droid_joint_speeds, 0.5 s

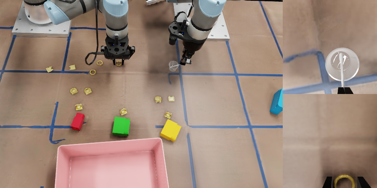R joints 126 -77 132 -146 -91 35, 265 -20 14, 0 0 -100, 1 -100 0, 29. L joints -86 -78 -148 -44 86 105, 293 244 53, -1 -7 -100, -98 19 -1, 2. Camera 866 16 804, -49 6 -87, 2 100 6

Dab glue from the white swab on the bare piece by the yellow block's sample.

[0.00, 0.00, 0.00, 0.00, 0.00, 0.00, 0.83, 0.00, -0.01, 0.00, 0.00, 0.00, 0.00, 0.59]
